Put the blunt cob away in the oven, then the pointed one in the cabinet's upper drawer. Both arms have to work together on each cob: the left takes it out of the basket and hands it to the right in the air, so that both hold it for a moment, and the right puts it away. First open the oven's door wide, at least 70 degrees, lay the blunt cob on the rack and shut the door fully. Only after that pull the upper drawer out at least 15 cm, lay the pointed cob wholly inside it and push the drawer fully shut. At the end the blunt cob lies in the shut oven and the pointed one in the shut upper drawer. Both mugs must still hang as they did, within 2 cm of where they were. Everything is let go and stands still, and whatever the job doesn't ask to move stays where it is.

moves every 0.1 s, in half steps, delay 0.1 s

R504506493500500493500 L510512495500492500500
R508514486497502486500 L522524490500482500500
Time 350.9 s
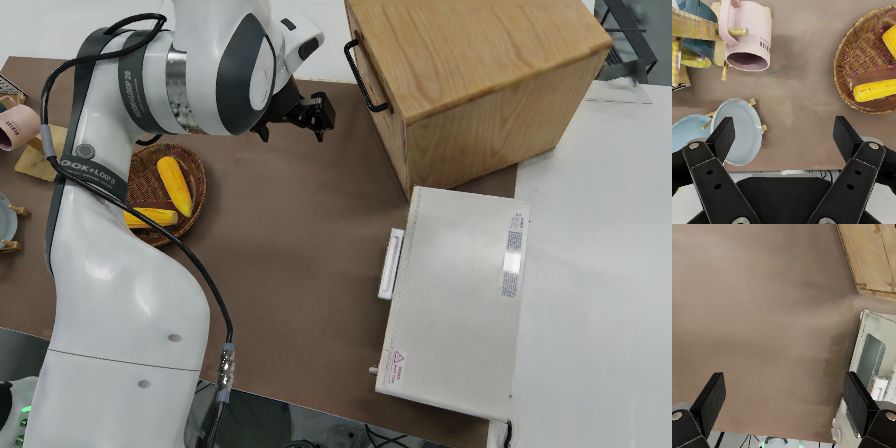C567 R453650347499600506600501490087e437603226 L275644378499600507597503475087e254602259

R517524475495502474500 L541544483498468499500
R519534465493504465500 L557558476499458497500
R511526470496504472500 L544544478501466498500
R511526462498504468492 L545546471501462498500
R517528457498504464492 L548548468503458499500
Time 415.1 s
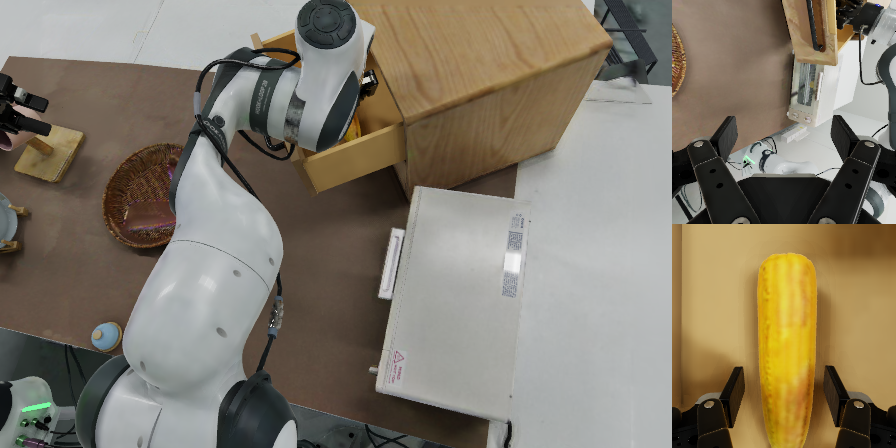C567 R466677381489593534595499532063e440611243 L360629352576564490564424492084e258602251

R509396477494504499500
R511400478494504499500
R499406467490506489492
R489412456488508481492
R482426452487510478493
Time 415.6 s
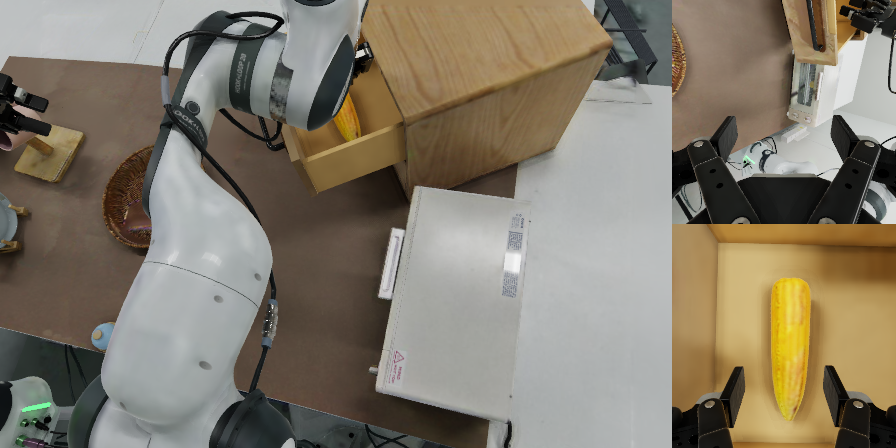C567 R466658378489593535594499534059e440609240 L360629352576564490564424492084e258602251

R464448440487510471488
R454468430487512464488
R461486434487512467489
R453494423487514464488
R456496415488514462488
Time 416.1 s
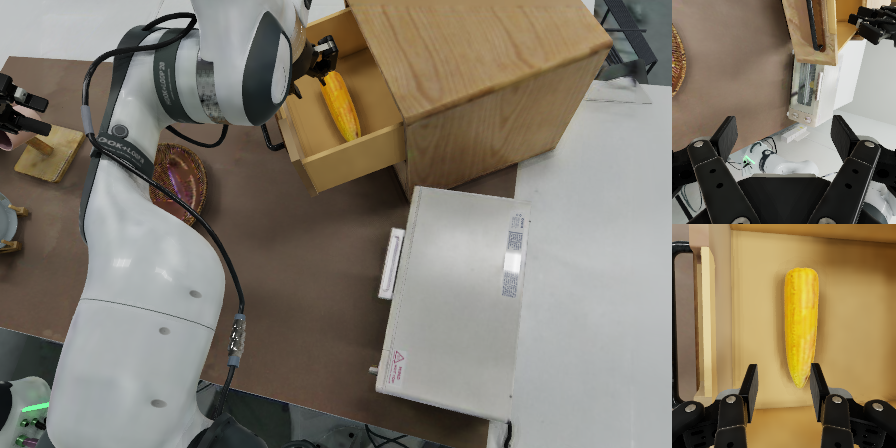C567 R456650371508595531593482532042e436605232 L360629352576564490564424492084e258602251

R468496422490514466489
R464492417490514463488
R464490413489516460488
R474490423491514464489
R468490422492516463488
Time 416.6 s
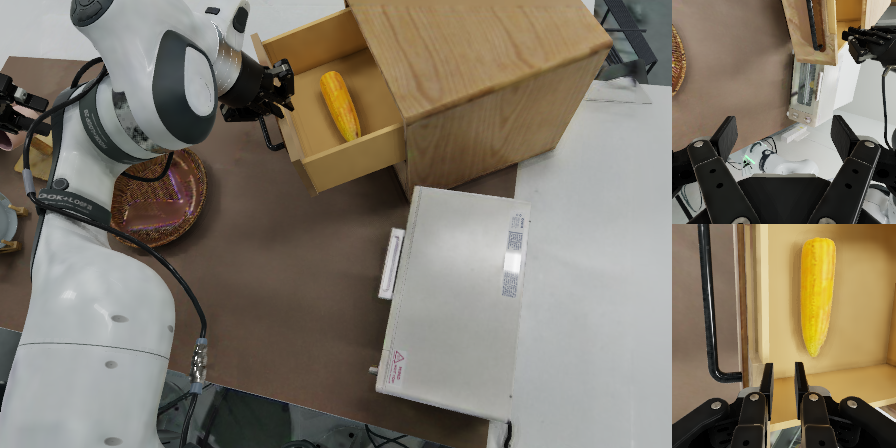C567 R445649360529592526588464531019e432602224 L360629352576564490564424492084e258602251

R468488418493516458488
R478488428494516464489
R485510432499516460493
R497532435502516454493
R511530448503514464493
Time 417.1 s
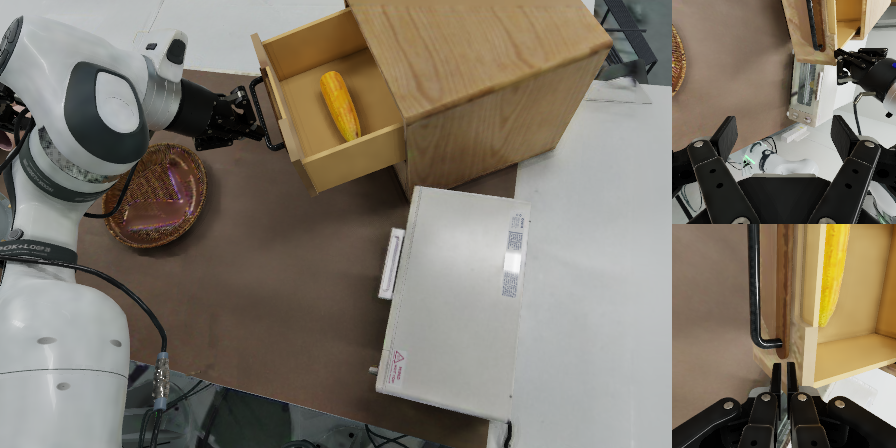C567 R437652350549585521580447529000e429601219 L360629352576564490564424492084e258602251

R521540461504512470500
R533536473508510475500
R539534482509510477500
R533530487511508481500
R527522491512506484500
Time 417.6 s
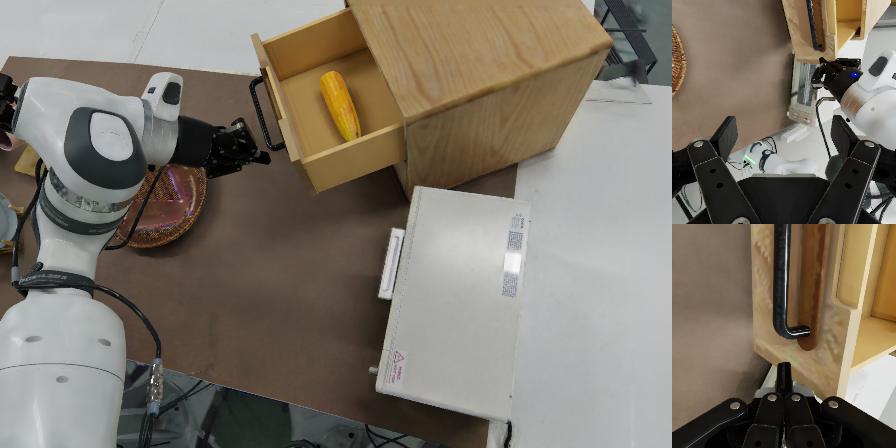C567 R438662346559578519573438528000e429601217 L360629352576564490564424492084e258602251

R523506493511506486500
R520498494512506488500
R521494496512506488500
R520494498512506488500
R520496498512506488500
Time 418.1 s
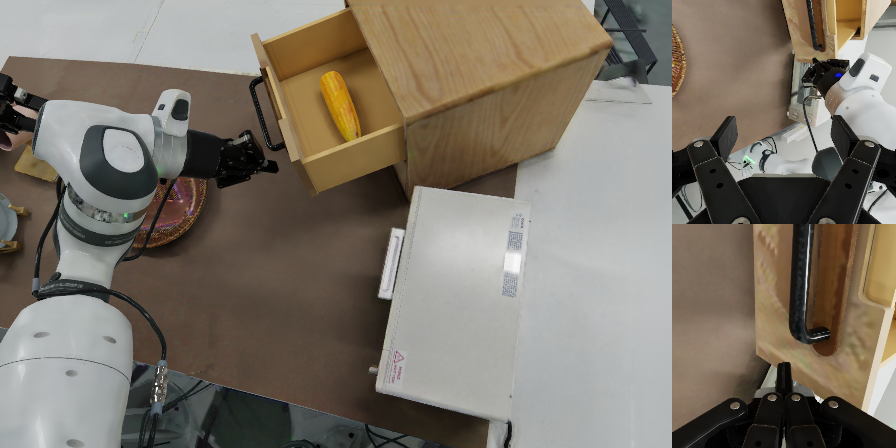C567 R440668345563575520570434527000e429601217 L360629352576564490564424492084e258602251

R519498500512504488500
R519498500511504490500
R519494500511504490500
R518486501510506492500
R518482501510506492500
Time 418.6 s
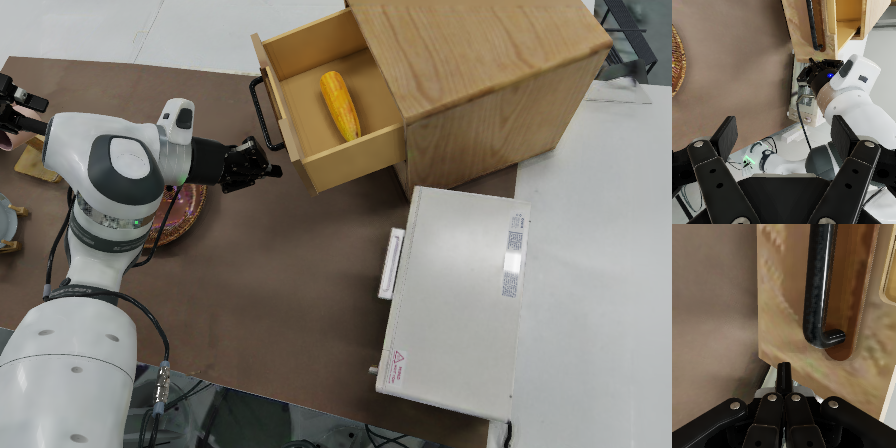C567 R440671344565574520569432527000e429601217 L360629352576564490564424492084e258602251

R515478502510506492500
R515478502510506492500
R515478502510506492500
R512482500508504495500
R508486498505504496500
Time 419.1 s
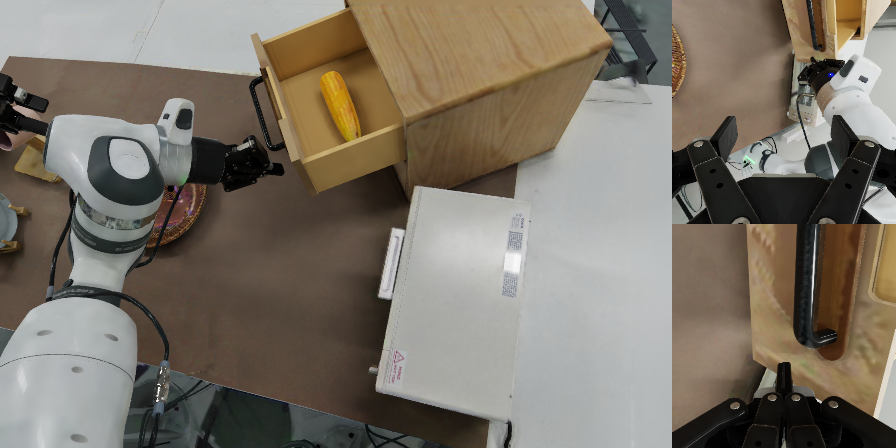C567 R441670345566572522568430524000e429601217 L360629352576564490564424492084e258602251

R505492496
R503496495
R503500495
R503500495
R502500497
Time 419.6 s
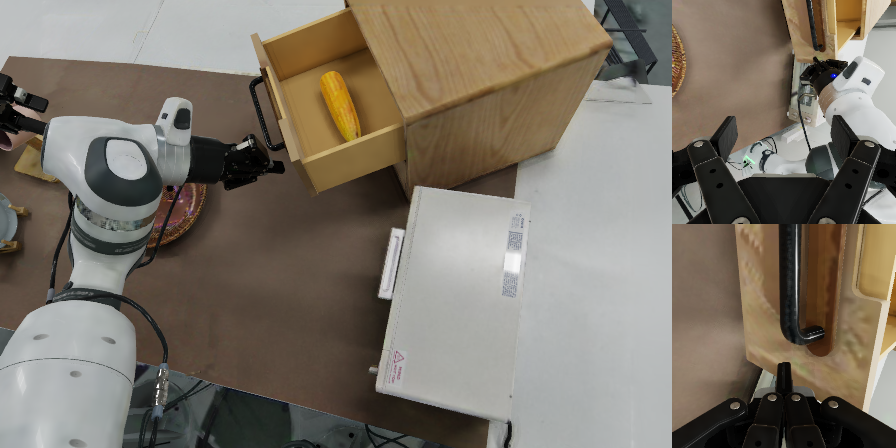C567 R442668345567570522567429522000e429601216 L360629352576564490564424492084e258602251

hold
hold
hold
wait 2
R516500508
R534502514
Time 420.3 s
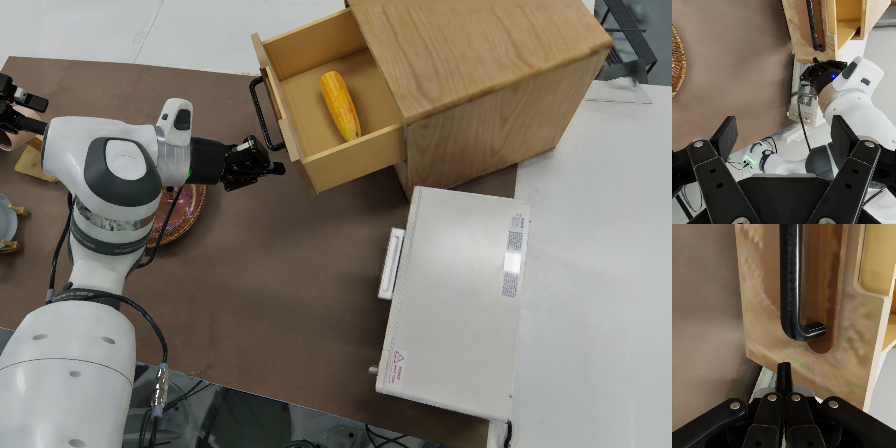C567 R442668344568570522567429522000e429601216 L360629352576564490564424492084e258602251

R551502519
R563502527
R576504537499494502500
R588506544499494502500
R582506543499494502500
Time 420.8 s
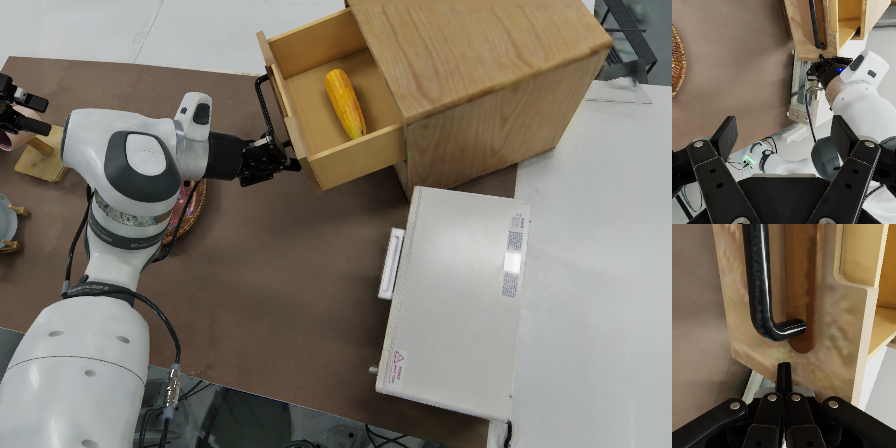C567 R451668346568570521567429520000e430601216 L360629352576564490564424492084e258602251

R588506544
R591506546498494499500
R578506545498494499500
R585504549
R592504553
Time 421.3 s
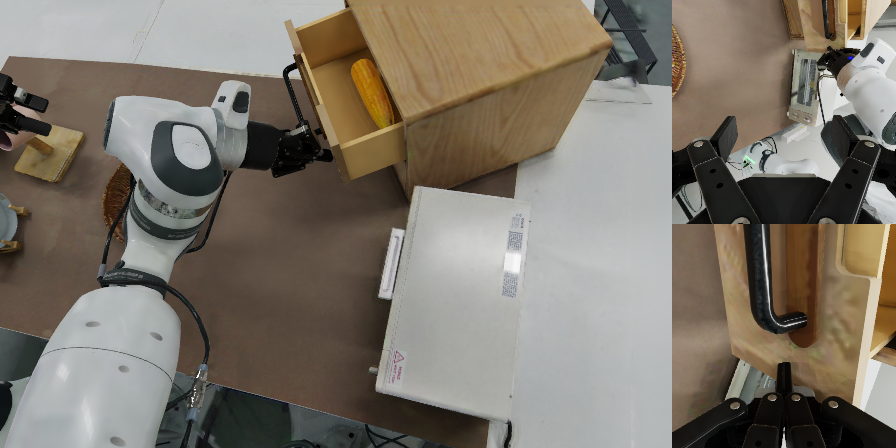C567 R465668349568570521567429520000e432601218 L360629352576564490564424492084e258602251

R581502552
R589502554
R594502557
R583502553
R578502552
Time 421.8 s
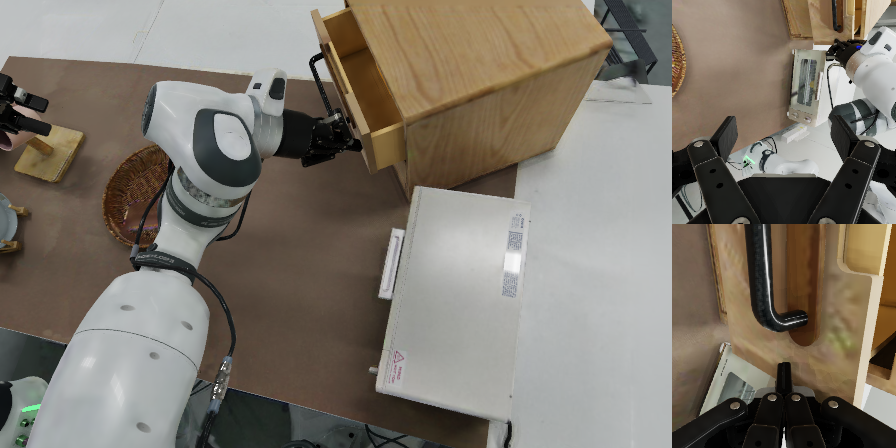C567 R480668354568571521567429521000e434602222 L360629352576564490564424492084e258602251

R575502550
R567502548
R564502546
R556502543
R550502542
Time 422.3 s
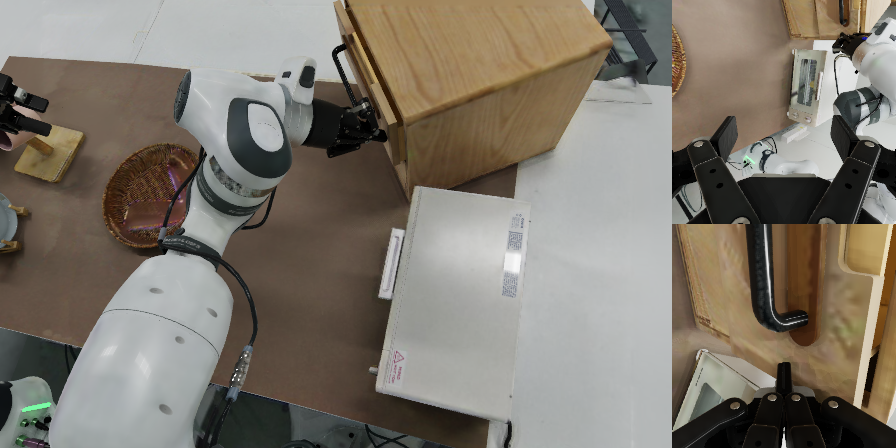C567 R489668357568570521567429521000e435603226 L360629352576564490564424492084e258602251

R542502539
R538502537
R534504537
R532504536501494503500
R526504534501494503500
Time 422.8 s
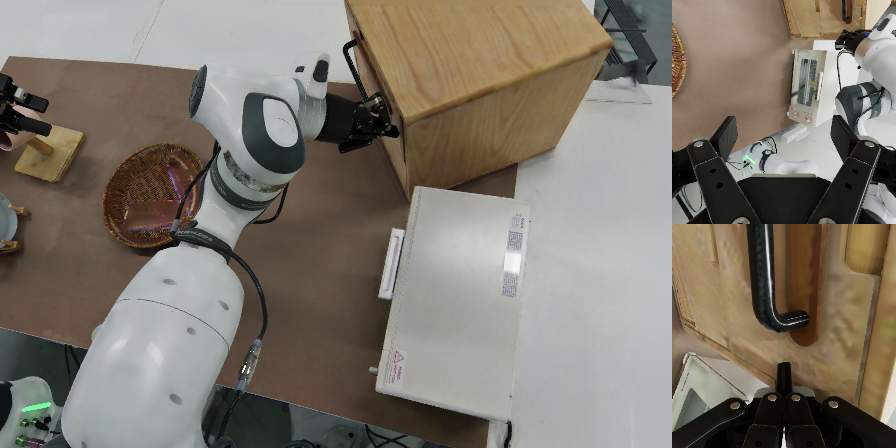C567 R493668358569570520566428521000e436603228 L360629352576564490564424492084e258602251

R522504532501494503500
R522504532501496503500
R522502532501496503500
R500494523501496503514
R476486513501496503508
R444460496500496507532
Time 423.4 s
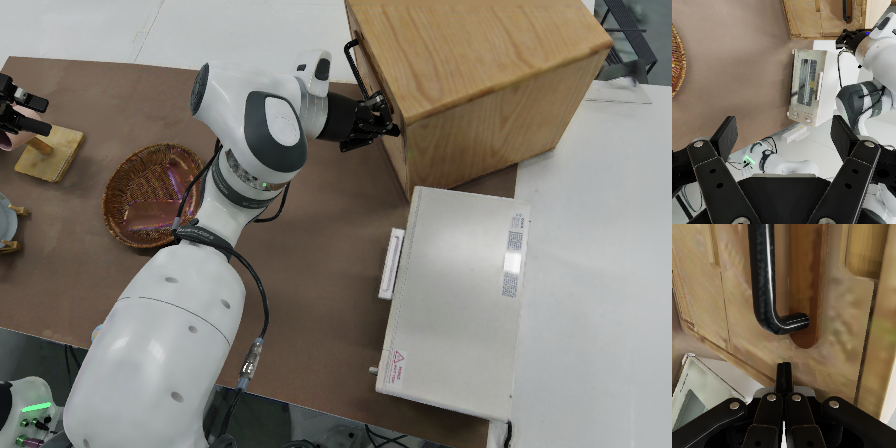C567 R492668359568570521567429522013e436603227 L360629352576564490564424492084e258602251

R420432477498498511519
R408402458493498519540
R406382447490498529540
R424390452490498529540
R442408460489498526540
